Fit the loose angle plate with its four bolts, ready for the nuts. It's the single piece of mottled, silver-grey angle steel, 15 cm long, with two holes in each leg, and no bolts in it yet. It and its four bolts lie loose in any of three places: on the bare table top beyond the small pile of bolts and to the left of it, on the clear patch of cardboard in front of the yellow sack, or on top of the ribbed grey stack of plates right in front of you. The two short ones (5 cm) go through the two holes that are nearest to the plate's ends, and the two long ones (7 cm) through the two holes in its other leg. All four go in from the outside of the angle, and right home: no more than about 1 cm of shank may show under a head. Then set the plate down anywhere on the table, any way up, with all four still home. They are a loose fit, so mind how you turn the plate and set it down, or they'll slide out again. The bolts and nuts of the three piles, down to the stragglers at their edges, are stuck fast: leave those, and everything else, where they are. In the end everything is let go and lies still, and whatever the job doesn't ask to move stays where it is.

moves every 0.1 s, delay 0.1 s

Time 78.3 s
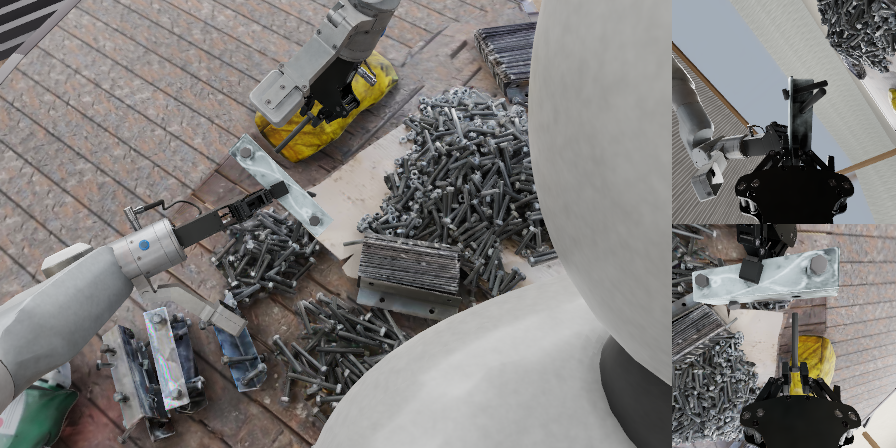C556 R486635383468594514426466558014e579551349 L481641359587492549474576559002e413603261

R497490492
R495496493e500502501
R496501494e501505504
R496503494
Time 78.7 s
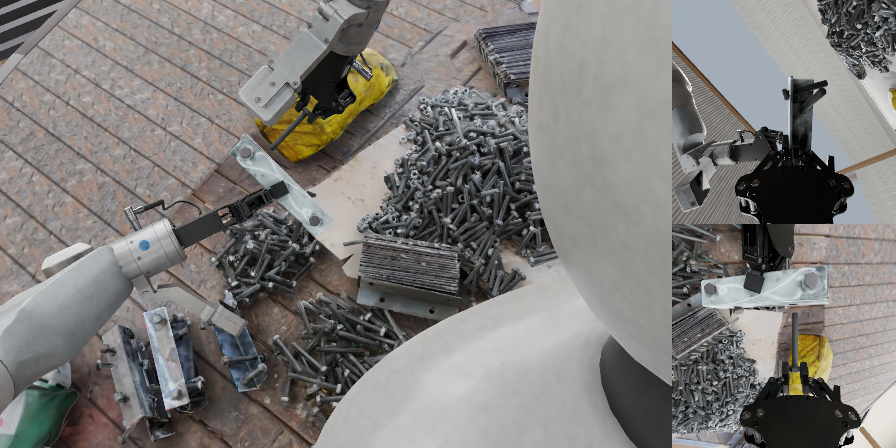C556 R485631381470594516426466558014e578549348 L481641359587492549474576559002e413603261

R496503495
R495503494
R494503494
R496503496
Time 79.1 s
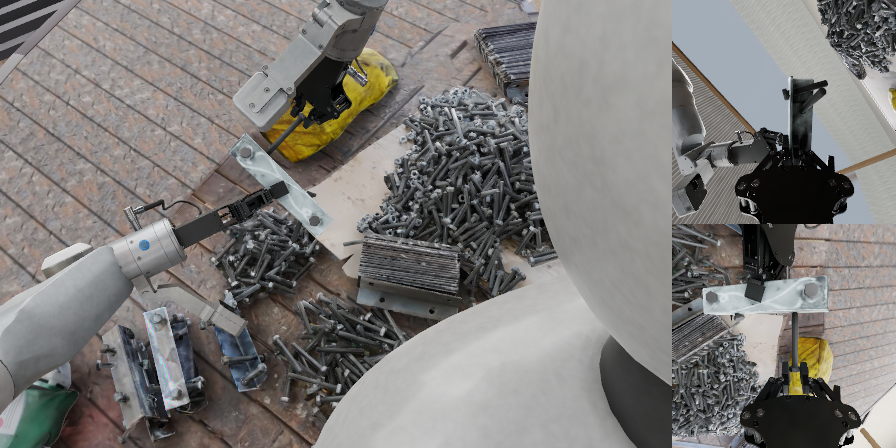C556 R484632379470594516426467558014e578550349 L481641359587492549474576559002e413603261

R498502497
R499501498
R499501498
R499501498
R498501498
R498501498
R499501499
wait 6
R493503494
R488506488
